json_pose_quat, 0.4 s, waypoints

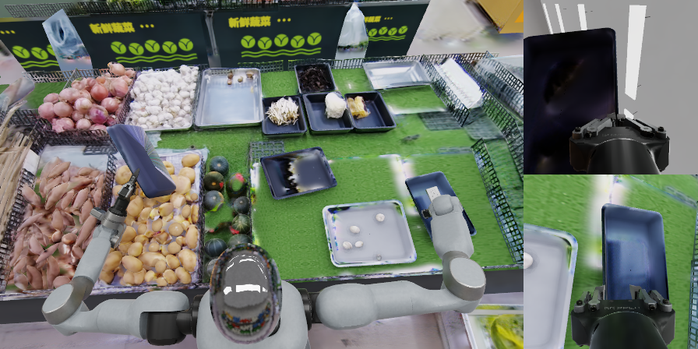R 422 -807 94, 34 -35 -87, 9 -91 40, 43. L 562 428 351, 71 -50 50, -59 -1 81, 3. Camera -128 -30 1363, 53 -2 -85, -6 -100 -1
{"right": {"position": [0.422, -0.807, 0.094], "rotation": [0.196, 0.964, 0.080, 0.158], "gripper": 0.043}, "left": {"position": [0.562, 0.428, 0.351], "rotation": [0.686, 0.476, 0.148, 0.529], "gripper": 0.003}}

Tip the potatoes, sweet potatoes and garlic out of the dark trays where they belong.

{"right": {"position": [0.422, -0.806, 0.094], "rotation": [0.197, 0.964, 0.080, 0.158], "gripper": 0.044}, "left": {"position": [0.561, 0.427, 0.351], "rotation": [0.686, 0.478, 0.145, 0.529], "gripper": 0.000}}
